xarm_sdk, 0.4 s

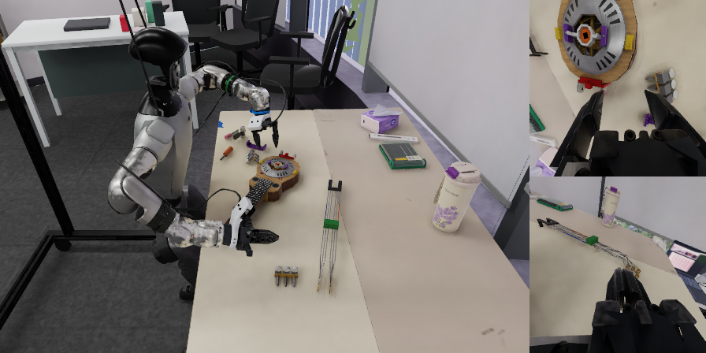R 290 -310 111, 96 15 -24, 22 -94 27, 2. L 284 170 74, 18 -31 -93, -91 31 -28, 58. Camera 257 -963 768, 1 81 -59, 100 -2 0
right.set_servo_cartesian([290.4, -310.1, 111.2, 132.2, -68.8, 58.9])
right.set_gripper_position(25)
left.set_servo_cartesian([283.9, 170.3, 73.6, -163.4, -13.3, -113.0])
left.set_gripper_position(607)

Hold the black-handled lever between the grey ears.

right.set_servo_cartesian([334.4, -318.1, 131.0, 130.0, -71.8, 51.9])
right.set_gripper_position(14)
left.set_servo_cartesian([273.5, 225.8, 72.7, -163.2, -7.1, -116.0])
left.set_gripper_position(613)
